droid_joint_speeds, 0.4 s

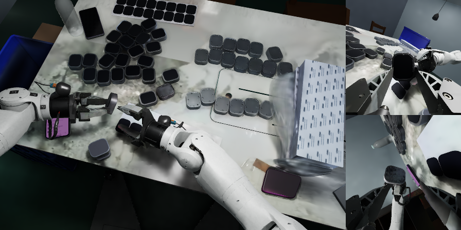R joints -67 -69 32 -79 140 24 -5, 406 173 91, 31 94 -17, -44 -1 -90, 76. L joints 63 -40 -44 -52 -62 2 -77, 437 221 101, 28 -94 -19, -81 -34 48, 49. Camera 111 -39 835, 41 7 -91, 16 -99 0

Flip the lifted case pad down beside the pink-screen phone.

[-0.11, -0.16, 0.12, 0.21, 0.33, 0.13, 0.16, 0.07, 0.19, 0.03, -0.09, -0.08, -0.21, -0.07, -0.09, 0.54]
